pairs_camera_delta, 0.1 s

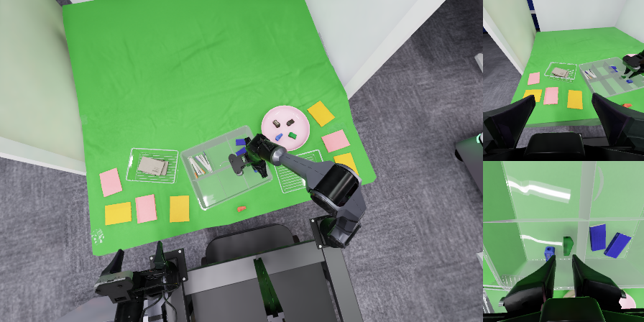R 52 3 864, 0 22 97, -41 -89 21, 28. L -284 245 592, -18 -70 69, 98 -18 8, 100. Camera 884, 0 -22 -97

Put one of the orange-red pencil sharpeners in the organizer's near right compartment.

R: position x=+0 y=-1 z=-3 rotation rx=+0.0 ry=-0.3 rz=+0.2 grip=+1 | L: position x=+0 y=+0 z=+0
